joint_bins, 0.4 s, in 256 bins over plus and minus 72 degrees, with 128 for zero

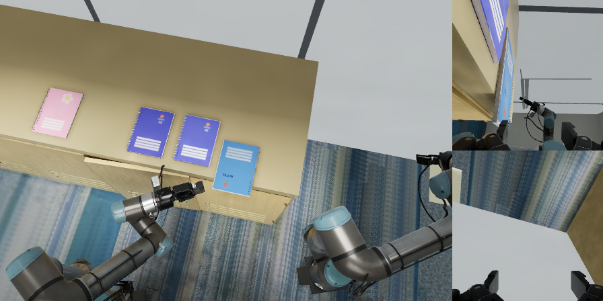R joints 15 -97 91 -92 -63 -70, 369 -861 405, 48 0 -88, 4 100 2, 88. L joints 36 -88 123 -215 -116 90, 350 18 463, 17 -99 0, -1 0 100, 68. Camera 6 -21 1753, 34 -5 -94, -14 -99 0

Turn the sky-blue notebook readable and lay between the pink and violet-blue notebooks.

128 128 128 128 128 128 255 127 133 130 121 129 128 141
